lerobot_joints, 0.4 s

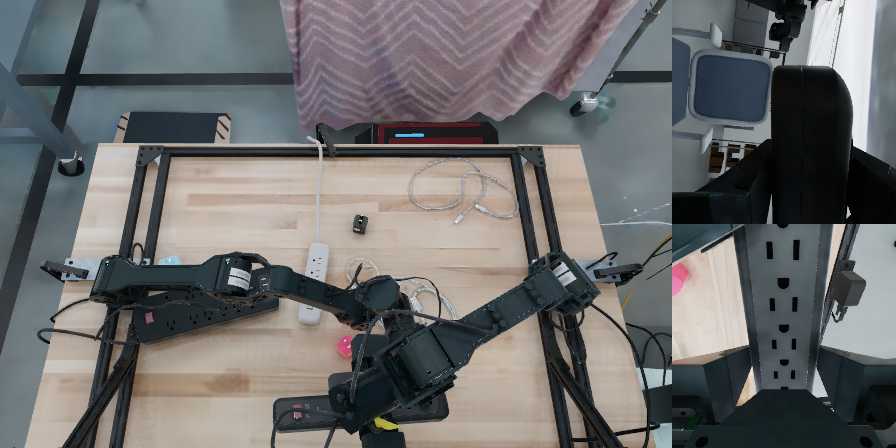R joints 29 123 123 -69 0 25, -241 -28 196, -18 31 -94, -98 -9 16, 50. L joints -7 161 122 63 71 -123, -233 -126 175, -97 -18 13, 16 -14 98, 32. Camera -305 16 1047, 42 0 -91, 0 -100 0
{"right_j1.pos": 28.6, "right_j2.pos": 123.4, "right_j3.pos": 123.1, "right_j4.pos": -69.1, "right_j5.pos": -0.3, "right_j6.pos": 25.1, "right_grip.pos": 63, "left_j1.pos": -6.6, "left_j2.pos": 160.8, "left_j3.pos": 122.0, "left_j4.pos": 63.2, "left_j5.pos": 71.3, "left_j6.pos": -123.3, "left_grip.pos": 40}

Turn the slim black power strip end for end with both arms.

{"right_j1.pos": 28.7, "right_j2.pos": 123.9, "right_j3.pos": 124.0, "right_j4.pos": -69.2, "right_j5.pos": -0.2, "right_j6.pos": 26.3, "right_grip.pos": 12, "left_j1.pos": -6.9, "left_j2.pos": 161.8, "left_j3.pos": 123.5, "left_j4.pos": 65.0, "left_j5.pos": 71.7, "left_j6.pos": -125.6, "left_grip.pos": 0}
